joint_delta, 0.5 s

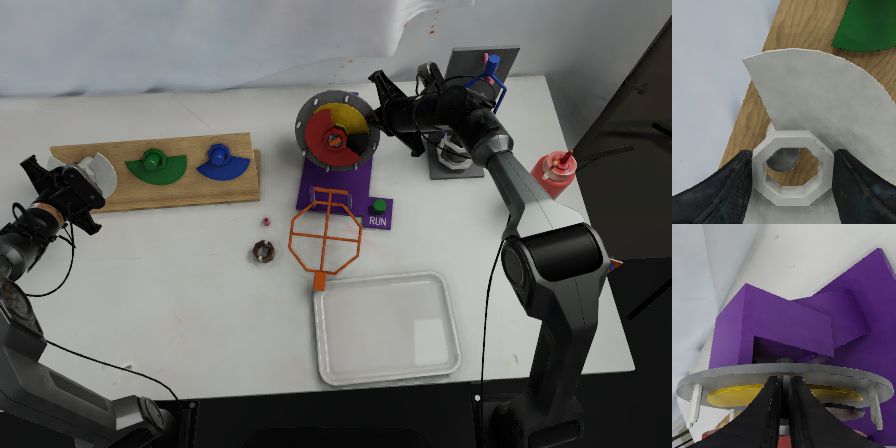R joints 16 121 -102 34 42 39, 525 -85 184, 49 51 -70, -49 -50 -71, 5. L joints 33 108 -54 66 -29 20, 442 473 126, 85 3 -52, -46 -42 -78, 42. Camera -5 -8 871, 42 0 -91, -2 -100 -1

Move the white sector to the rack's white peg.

R501502494501509503495 L510501482554492452488
